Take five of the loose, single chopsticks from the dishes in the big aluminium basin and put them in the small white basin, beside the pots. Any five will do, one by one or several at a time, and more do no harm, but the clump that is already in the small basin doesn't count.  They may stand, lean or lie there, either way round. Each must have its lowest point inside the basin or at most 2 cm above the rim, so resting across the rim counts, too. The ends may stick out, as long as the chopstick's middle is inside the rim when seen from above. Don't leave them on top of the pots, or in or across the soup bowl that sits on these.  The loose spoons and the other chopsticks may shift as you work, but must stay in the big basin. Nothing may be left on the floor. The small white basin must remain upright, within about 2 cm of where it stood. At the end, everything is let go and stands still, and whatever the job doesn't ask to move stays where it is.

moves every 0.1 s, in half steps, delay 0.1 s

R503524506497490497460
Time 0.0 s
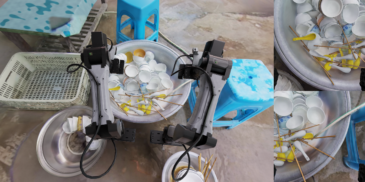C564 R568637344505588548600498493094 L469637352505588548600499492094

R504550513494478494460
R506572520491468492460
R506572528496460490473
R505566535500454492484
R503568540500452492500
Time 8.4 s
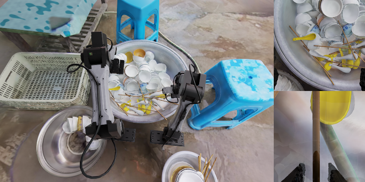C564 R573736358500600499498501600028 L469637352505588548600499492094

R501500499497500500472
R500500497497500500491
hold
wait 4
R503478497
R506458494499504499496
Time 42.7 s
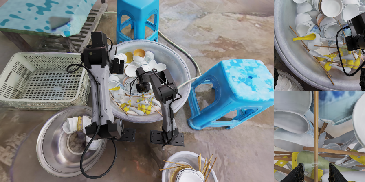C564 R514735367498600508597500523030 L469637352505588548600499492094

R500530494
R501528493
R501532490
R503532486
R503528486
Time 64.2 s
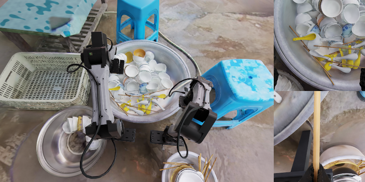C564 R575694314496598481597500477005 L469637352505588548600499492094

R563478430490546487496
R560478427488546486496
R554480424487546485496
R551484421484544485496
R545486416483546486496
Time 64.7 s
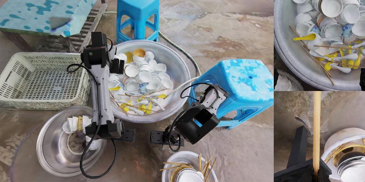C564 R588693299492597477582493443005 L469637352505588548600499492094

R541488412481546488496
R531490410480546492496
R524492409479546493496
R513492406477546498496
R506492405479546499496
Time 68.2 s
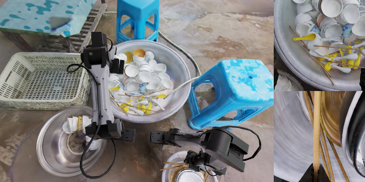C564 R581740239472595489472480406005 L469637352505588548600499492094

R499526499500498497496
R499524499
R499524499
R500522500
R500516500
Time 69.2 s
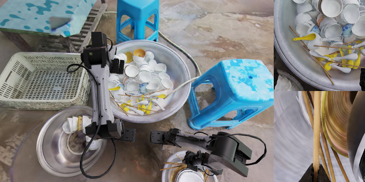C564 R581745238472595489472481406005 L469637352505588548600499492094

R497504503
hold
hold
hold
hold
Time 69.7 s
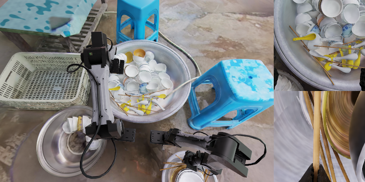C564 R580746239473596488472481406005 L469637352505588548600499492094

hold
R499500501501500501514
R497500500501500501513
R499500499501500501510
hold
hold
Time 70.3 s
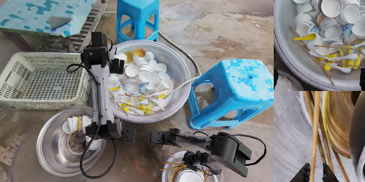C564 R580746239473596489473481406017 L469637352505588548600499492094

hold
hold
hold
R506472503500498500500
R510444507501494501500
R524414518503484500500
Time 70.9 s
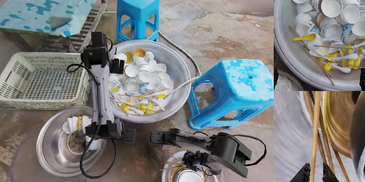C564 R580746239472595489473481406017 L469637352505588548600499492094

R540394528506472497500
R545406546510460501500
R532424559514454508500
R519444569517452514512
R517452569516452512512
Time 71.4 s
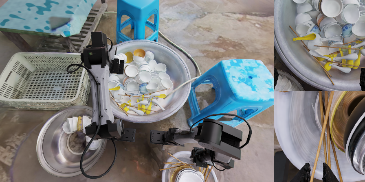C564 R589730245477596486493484401020 L469637352505588548600499492094

R519456566514450508506
R524458565514450505500
R522460566514450505500
R521462568513450507500
R517462569511450505500
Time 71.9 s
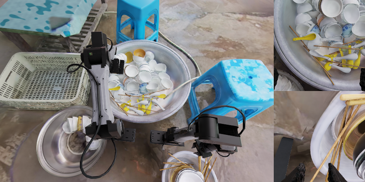C564 R594725256475596487524493403029 L469637352505588548600499492094

R512460571511450505500
R507460573511452505500
R504460573513452507500
R500460575513452507500
R496460576511450508500
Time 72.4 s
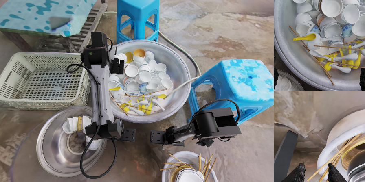C564 R597721272475596484558501418029 L469637352505588548600499492094

R489462578511450508500
R486462578511450508500
R479462577513452510500
R476462577513452510500
R470464577513452510500
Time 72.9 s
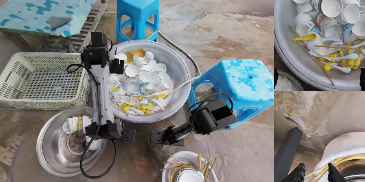C564 R596717287476595481581509443029 L469637352505588548600499492094

R466466576511452511500
R462466574513452513500
R457466573513452513500
R452470570512452514500
R445474569510452515500
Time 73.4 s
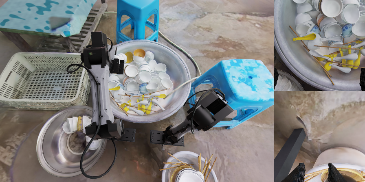C564 R592714302477595480594516470029 L469637352505588548600499492094

R442476566509452517500
R439480563507452518500
R434486556507452518500
R433488552507452518500
R430492546507452518500
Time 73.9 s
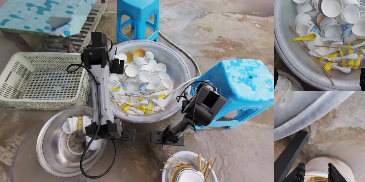C564 R581711317478595478597524507029 L469637352505588548600499492094

R430494546506452517500
R430498544507450515500
R430500541507450515500
R430504538510450515500
R433506538510450515500
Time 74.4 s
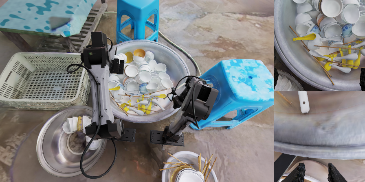C564 R568712326479594474587530539029 L469637352505588548600499492094

R433510538513450515500
R436512541513450515500
R434514542516450515500
R433514541516450515500
R430516535514450517500
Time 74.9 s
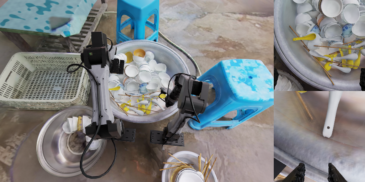C564 R555715330480593470566535566029 L469637352505588548600499492094

R430516532514450517500
R430520527513452518500
R435520524512458517500
R444518521510464515500
R455518515510474513500
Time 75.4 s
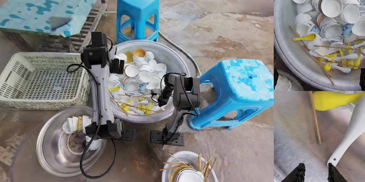C564 R543719332482593468540537584029 L469637352505588548600499492094

R463518515509480511500
R469516509507486510500
R472518503506488508500
R475516500504490507500
R474518495502490507500
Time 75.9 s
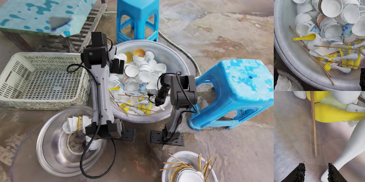C564 R538722334483594469530535589029 L469637352505588548600499492094

R474520492499490507500
R476518490499492507500
R479512490500494506500
R483506492500496506500
R486504492500496506500
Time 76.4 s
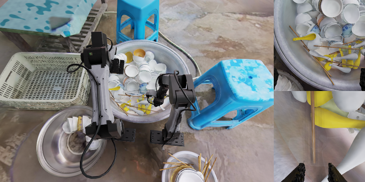C564 R536724334483594469526535590029 L469637352505588548600499492094

R486504492500498506500
R486504492500498506500
R487502493
R491500497
R496498501
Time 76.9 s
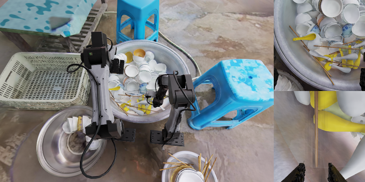C564 R535725333482593469524535590029 L469637352505588548600499492094

hold
hold
hold
R496522490
R490544482
R487560476
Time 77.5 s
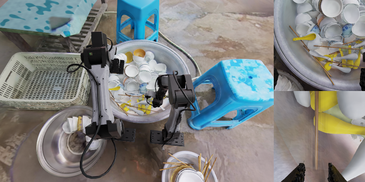C564 R534726333481593469523535591029 L469637352505588548600499492094

R486564483
R489558495
R493538504504506499500
R494530506504506499500
R494528503501506499500
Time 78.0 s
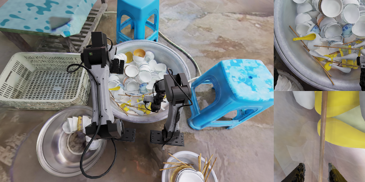C564 R532736328481593468521535591029 L469637352505588548600499492094

R494530494
R496528490497506497500
R496524493499506499500
R496522496499506499500
R497524494499506499500
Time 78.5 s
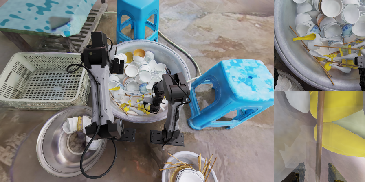C564 R531740327481593469521535591029 L469637352505588548600499492094

R497522494499506499500
R500516494499506499500
R500510497
R500508497
R500506497497504497500
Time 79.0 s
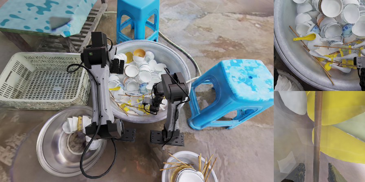C564 R530742327481593470521534592029 L469637352505588548600499492094

R501506496497504497500
R501504496
hold
hold
hold
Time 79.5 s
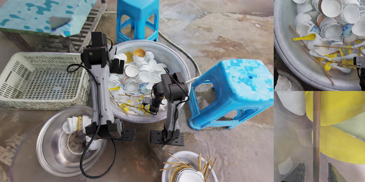C564 R530743327481593469523535591029 L469637352505588548600499492094

R500502500499500499471
R500502500499500499471
R500500500500500500490
hold
hold
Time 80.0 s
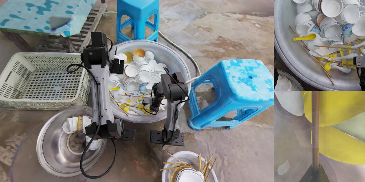C564 R530743327481593470523534591004 L469637352505588548600499492094

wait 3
R508480497496500490497
R514462494494500483497
R524432493493504473497
R537404491492506468497
R548378488493516473497
R555364486494528483497
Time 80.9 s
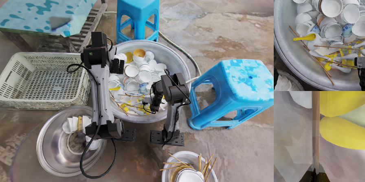C564 R532736326488593466528536589004 L469637352505588548600499492094

R563364478494540492497
R569368472496548496497
R567380468493548496497
R565388468493548496497
R566402466490548493497
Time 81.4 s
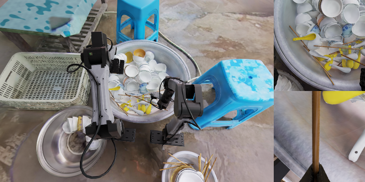C564 R544714323483594470553535577004 L469637352505588548600499492094

R567410465490548490497
R569420461488548486497
R570426459488546483497
R573432456487546482497
R574436455487546482497
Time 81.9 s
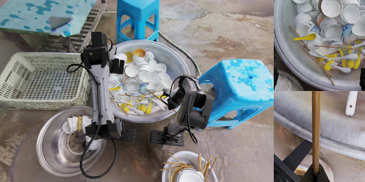C564 R555702319476593471575537556004 L469637352505588548600499492094

R574442449487546479497
R573446445487546479497
R570448439487544479497
R570450437487544479497
R565454430486544478497
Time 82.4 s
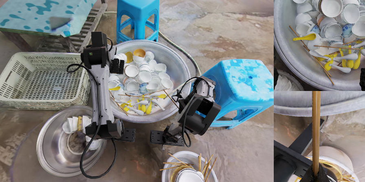C564 R570695310473592472592533521004 L469637352505588548600499492094

R561456425486544478497
R555458423484544476497
R552460420484544476497
R545462416484544476497
R542464413483544478497
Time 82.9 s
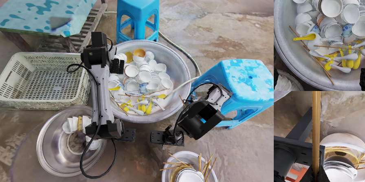C564 R581691297472592473596526487004 L469637352505588548600499492094

R534466410483542478497
R528470408481542479497
R523474405481542479497
R514476402478544479497
R506482402476542482497
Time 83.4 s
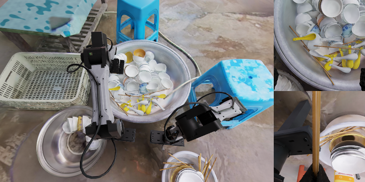C564 R588689282472593475588515455004 L469637352505588548600499492094

R498486401473542482497
R494490402473542482497
R494492402471542481497
R490494407471542481497
R487498410471544481497
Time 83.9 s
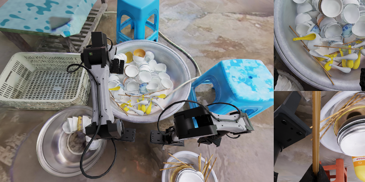C564 R586688265468591474570504429004 L469637352505588548600499492094

R482500413473544482497
R477500414471544483497
R473504418470544485497
R468506421469544486497
R465510427470546488497
